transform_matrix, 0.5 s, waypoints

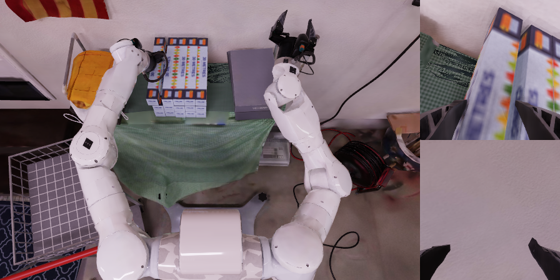R 690 -270 379, 95 -25 16, -20 -94 -29, 88. L 716 222 140, 59 -16 -79, 22 -91 35, 57. Camera 18 1 1024, 38 0 -93, 0 -100 0
right matrix: -0.223 -0.196 0.955 0.690 -0.249 -0.935 -0.251 -0.270 0.942 -0.294 0.160 0.379; gripper: 0.088
left matrix: 0.775 0.221 0.591 0.716 0.384 -0.909 -0.164 0.222 0.501 0.354 -0.790 0.140; gripper: 0.057

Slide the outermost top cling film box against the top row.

left matrix: 0.803 0.165 0.573 0.713 0.285 -0.950 -0.126 0.214 0.524 0.264 -0.810 0.160
